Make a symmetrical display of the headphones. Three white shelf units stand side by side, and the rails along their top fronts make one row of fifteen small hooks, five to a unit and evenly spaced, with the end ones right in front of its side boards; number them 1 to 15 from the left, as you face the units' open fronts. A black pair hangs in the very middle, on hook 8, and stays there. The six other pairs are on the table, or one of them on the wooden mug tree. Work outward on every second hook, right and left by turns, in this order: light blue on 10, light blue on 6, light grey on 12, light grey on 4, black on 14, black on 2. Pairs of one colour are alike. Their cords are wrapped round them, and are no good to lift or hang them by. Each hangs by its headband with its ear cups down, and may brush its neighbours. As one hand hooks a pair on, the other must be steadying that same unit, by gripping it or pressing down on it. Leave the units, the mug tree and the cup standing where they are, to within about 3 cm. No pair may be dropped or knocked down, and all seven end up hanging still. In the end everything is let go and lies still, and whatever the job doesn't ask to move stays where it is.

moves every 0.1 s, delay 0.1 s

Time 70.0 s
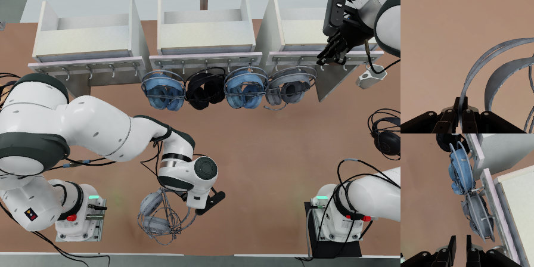C570 R587647363483598511527494596018e642597246 L491758279486598490421483441007e416608296

R454497509503502506482 L499471500500500499493
R431496512503503510500 L499458500500499498493
R411496516503504513500 L495446499501499497493
R403497518502504514500 L490440498501500496493
R399496520501503515500 L481438496502501495493
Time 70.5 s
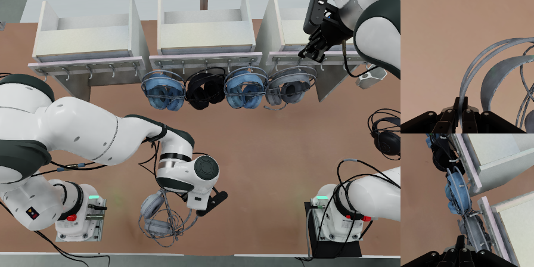C570 R570646367476595520530488595000e640596248 L492747278487599491421485440008e409603290

R398494522500503515500 L475438495504501494493
R397492523500503516500 L470439495505501494493
R397492524499503516500 L468439496506501493493
R396492524499503517500 L468437497506501493493
R396492524499503517500 L470436496506501493493
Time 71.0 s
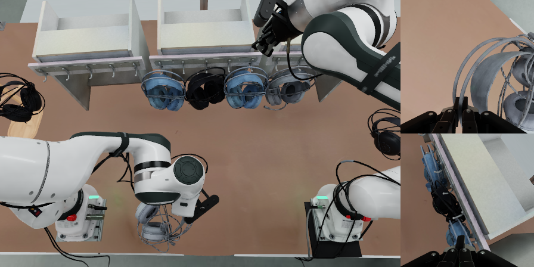C570 R535644373462588528536486592001e634593260 L484725273492599493421489440008e389594266

R396493524499503517500 L470434493505502493493
R397493525499503517500 L471433490503502493493
R399494526500504516500 L469432491502500493493
R399495527500503516500 L467432494501499493493
R399496526499503516500 L461436510501493493493
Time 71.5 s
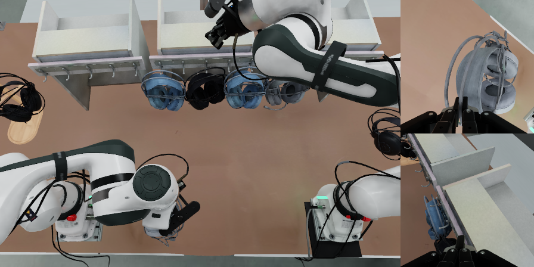C570 R500641380447577535542488590000e624593279 L471702269495600501421497438007e363598242

R400496526499503517500 L457440525502488493493
R401497526499503517500 L453449543503481492493
R402498526499502516500 L451457555504477491493
R404500526499502516500 L450466567505474491493
R405500527499503515500 L450472574506473492493
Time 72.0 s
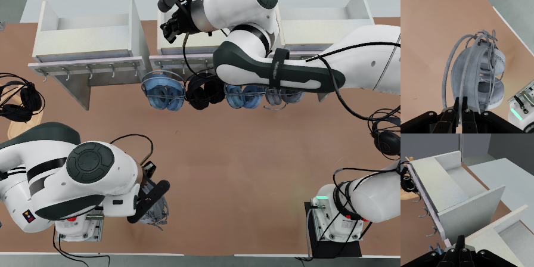C570 R467638385434564540546492589001e611601300 L454682280500600505435504424007e343610230

R410505527500503514500 L451480578506472492493
R415510527500503513500 L452485579506472492493
R429520526500503510500 L451490579506472491493
R443527526500503507500 L451491579506472490493
R457533524500502505500 L449491579507472489493
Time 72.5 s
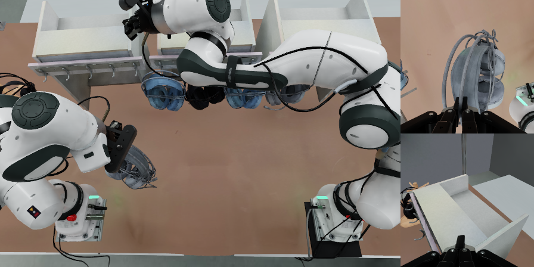C570 R440640390426553541547498588001e592617312 L434677307504599512466513407007e341619219

R467535522499502503500 L447489577507472489493
R478533518499502502500 L447487575507473489493
R486530514 L448486574507474489493
R491524509 L464489573506479491493
R493519506 L479492572505484493493
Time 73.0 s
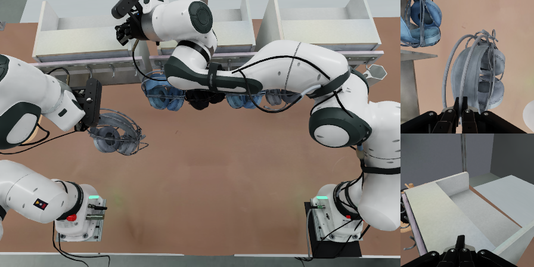C570 R431650395424551541548500588001e583630316 L413675332510597520501520402007e349621213

R495516505 L496497565503491496493
R495516504 L507500560501495499493
R496517504 L511500550
R496518504 L510496543
R496519504 L507494533
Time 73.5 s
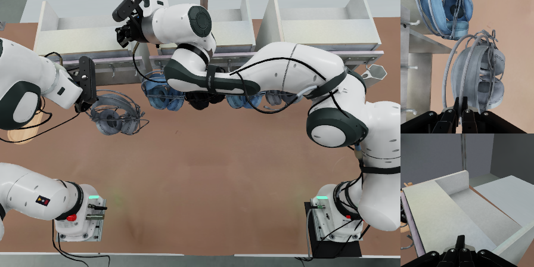C570 R430652395424550541548499588001e582631316 L411676348513596525512524404007e356613218

R497520504 L503492527
R497520504 L501491522
R497521504 L500491520
R497522503 L499491519
R498522503 L499492519
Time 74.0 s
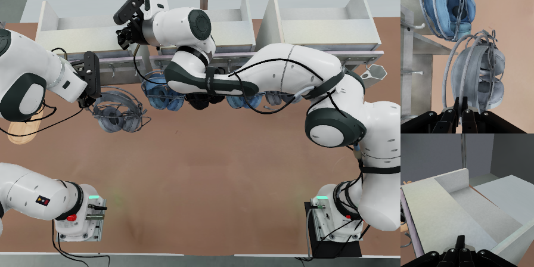C570 R430655395424550541548499588001e582632316 L412676351512596524512523403007e358609223

R498519503 L499493517
R498516503 L500497513
R498515503 L501500508
R498515503 L501501503
R498515503
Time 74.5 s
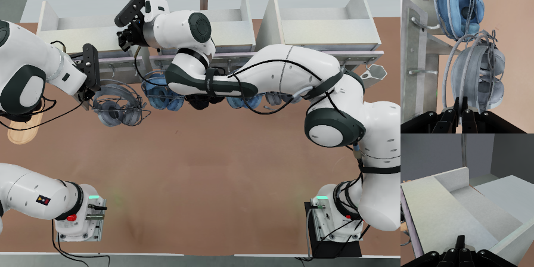C570 R430657395424550541547499588001e582632317 L412674355512596525514524404007e359607226

R498515503 L500499497
R498515502 L500499497
R498515502 L500499497
R499515502 L500499497
R499515502 L500499497
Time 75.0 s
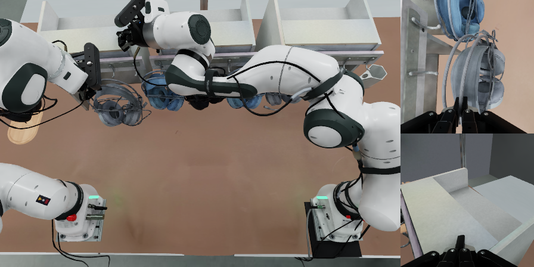C570 R430657396424549542549500587001e581632316 L412674356512596525514523404007e360606227

R499515502 L500499497
R499515502 L500499497
R499515502 L500499497
R499515502 L500499497
R499515502 L500500497
R499515502 L500501497
R499515502 L500502497
R499515502 L500503497
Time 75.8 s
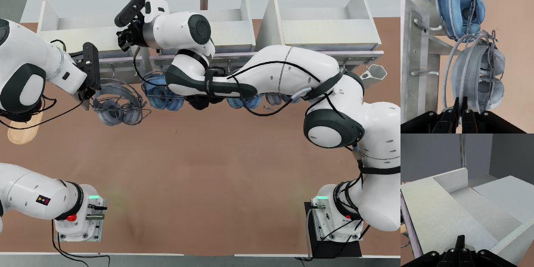C570 R430657396424549542549500587001e581632316 L412673356512596526514524404007e359606226

R499515502 L500503497
R499515502 L500502498
R499515502
R499515502
R499515502
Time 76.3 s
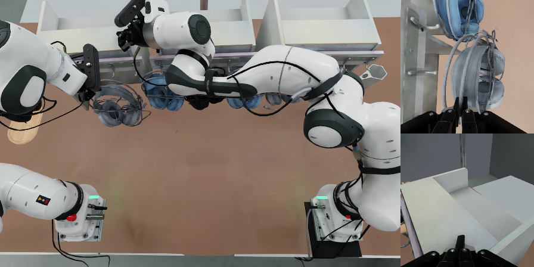C570 R430657396424549542549500587001e581632316 L412674355512596525513524404007e359607226

R499515502
R499517502 L501502509501498503493
R499519502 L502505519503495506493
R499519502 L502505519503495505493
R499521502 L503508525504494505493
R499522502 L501512529504495504493
R499523502 L500512528503495503493
R500524501498501497500 L500514526503496502493
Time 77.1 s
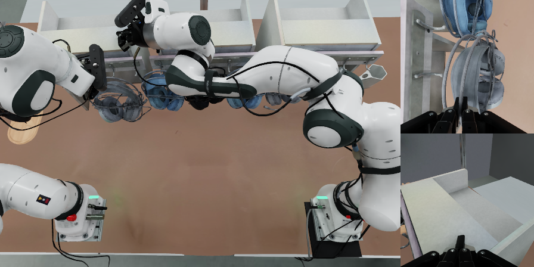C570 R430657396424548543549500587001e581632316 L413675359506595531514530406007e362606226

R500525501498501497500 L501514523503497502493
R500526501498501497500 L501514521503497501493
R500527501498500497500 L501512517503497501493
R500528501498500497500 L500512515502497501493
R500529501498500497500 L499512514502497501493
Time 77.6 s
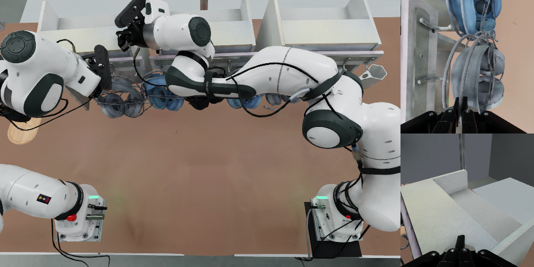C570 R429657396423547543549500587001e581632316 L414678363505594535514534407007e364604229

R501530501498500496500 L499513513502497501493
R501531500497500496500 L499513513502497501493
R501531500497500496500 L499511512502497501493
R501531500497500495500 L499508512
R501531500497500495500 L498506512
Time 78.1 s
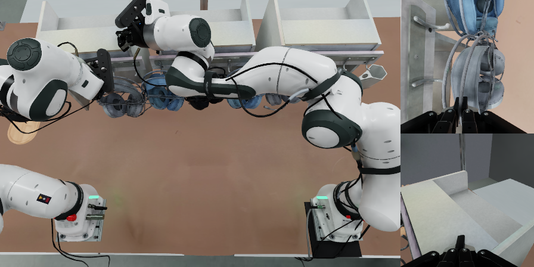C570 R429656396423547543549500587001e581633316 L414681363504593537514536408007e364604228

R501531500497500495500 L498505512
R501531500497500495500 L498505511
R501531500497500495500 L498505511
R501531500497500495500 L498505511
R501531500497500495500 L498504511
R501531500497500495500 L498504511
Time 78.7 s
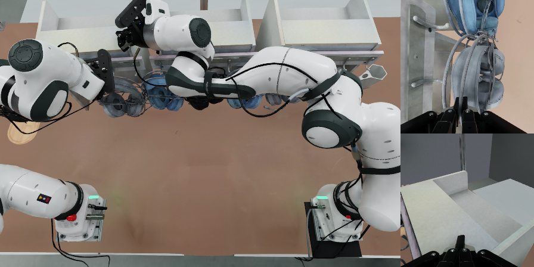C570 R429656396423547543549500587001e581633316 L414681363504593538514537408007e365604228

R501531500497500495500 L498497512
R501531500497500495500 L498490513
R501531500497500495500 L498491518
R501531500497500495500 L498492522
R501531500497500495500 L499496523
R501531500497500495500 L500499520
R501531500497500495500 L501503517
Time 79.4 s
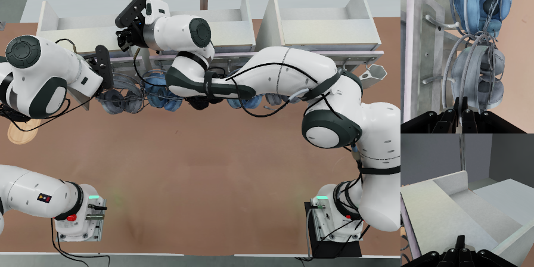C570 R429656396423547543549500587001e581633316 L413679366503592539516538409007e366604229

R501531500497500495500 L501506515
R501531500497500495500 L501507513
R501531500497500495500 L501509513
R501531500497500495500 L500508512
R501531500497500495500 L500506511
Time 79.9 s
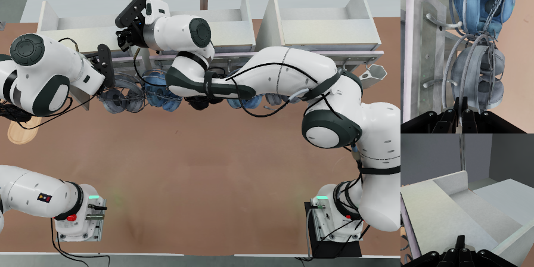C570 R429656396423547543549500587001e581633316 L414681368503592539516538409007e367602232

R501531500497500495500 L499505509
R501531500497500495500 L499503509
R501531500497500495500 L499502508
R501531500497500495500 L499502508
R501531500497500495500 L499502508
R501531500497500495500 L500502506
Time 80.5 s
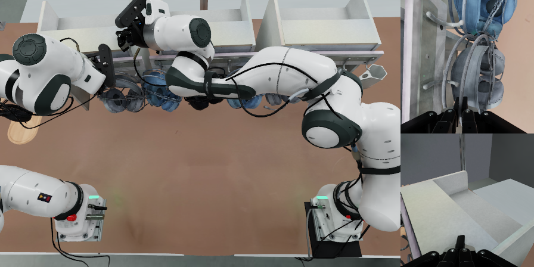C570 R429656396423547543549500587001e581633316 L413682369503592539516538409007e367601233

R501531500497500495500 L500501505
R501531500497500495500 L500501505
R501531500497500495500 L500501505499500499514
R501531500497500495500 L500501505499500499511
R501531500497500495500 L501501505499500499511
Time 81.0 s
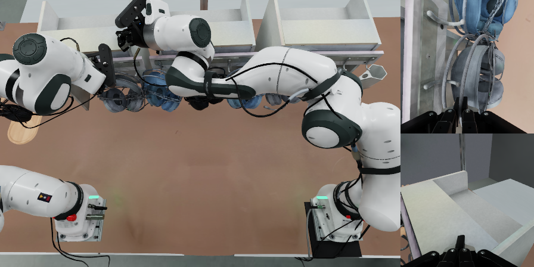C570 R429657396423547543549500587001e581633316 L413682369503592539516538409011e367601233

R501531500497500495500 L500502503
R501531500497500495500 L500502502
R501531500497500495500 L500502501
R501531500497500495500 L500502501
R501531500497500495500 L500502501
